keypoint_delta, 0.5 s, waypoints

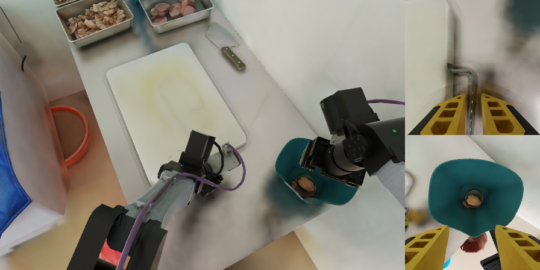R 272 570 226, 12 96 24, 91 -1 -41, 56. L 30 731 275, 35 86 37, 49 17 -86, 15. Camera 750, 0 88 47, 100 0 0

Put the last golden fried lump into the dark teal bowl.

R500500500496499502504500498 L474425468499509477487500513
